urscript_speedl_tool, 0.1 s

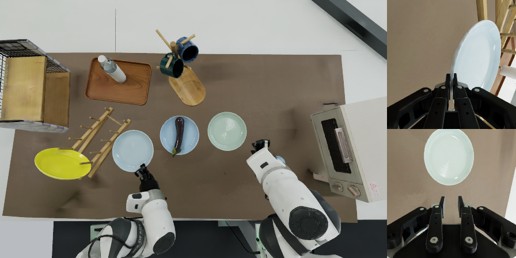R 226 669 5, 2 91 42, 5 -42 91, 27. L -221 803 -74, -39 72 58, -41 -70 58, 6. Camera 866, 0 99 12, 100 0 0

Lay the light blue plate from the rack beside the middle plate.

speedl(in_tool([-0.002, -0.005, 0.004, 0.00, 0.00, 0.00]), a=5) # right
rq_move(175) # right
speedl(in_tool([-0.002, -0.030, 0.025, 0.05, -0.01, 0.03]), a=5) # left
rq_move(254) # left
